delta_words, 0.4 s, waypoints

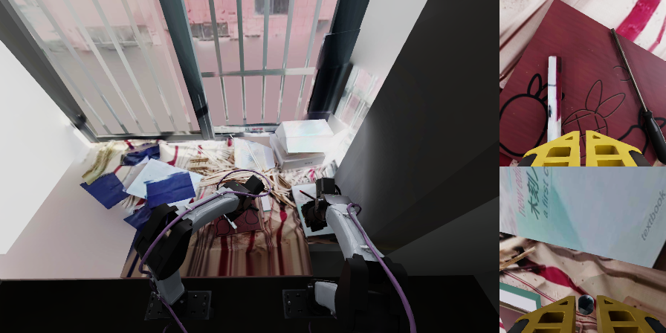R 208 731 322, -11 96 26, 24 28 -93, 10. L -82 739 371, -24 91 34, 77 -4 64, 0. Camera 821, -2 78 63, 100 2 0

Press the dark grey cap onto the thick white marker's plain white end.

R up 1 away 1 tipaway 0 close 7 L left 29 down 59 near 11 tipaway 4 tipleft 6 open 38
